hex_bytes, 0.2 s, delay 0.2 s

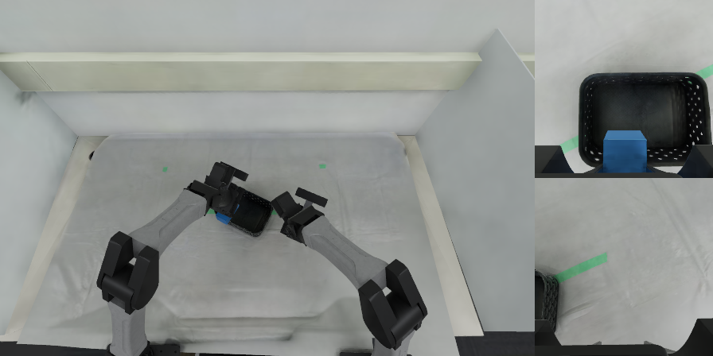R 108 858 271, 21 89 40, 90 -2 -44, 46. L -126 867 360, 21 90 38, 88 -1 -47, 37. Camera 986, 1 87 49, 100 -1 0

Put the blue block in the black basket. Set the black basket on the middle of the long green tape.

8037F18027FE7FF7FD62D87788C9168178067FEFFF
